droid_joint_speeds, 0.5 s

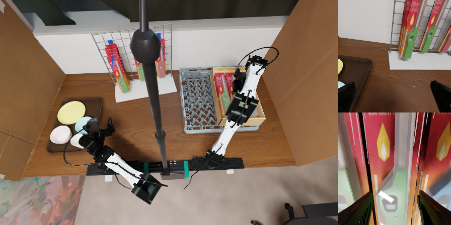R joints -28 125 129 -91 -3 -27, 375 -449 195, 7 0 -100, -3 -100 -1, 54. L joints 53 20 8 -1 50 2, 223 337 200, 99 6 -13, 7 -99 12, 91. Camera -186 -19 976, 49 -1 -87, -4 -100 -1

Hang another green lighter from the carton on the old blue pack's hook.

[0.00, -0.01, -0.02, 0.01, 0.00, 0.00, 0.40, 0.00, 0.00, 0.00, 0.00, 0.00, 0.00, 0.00]
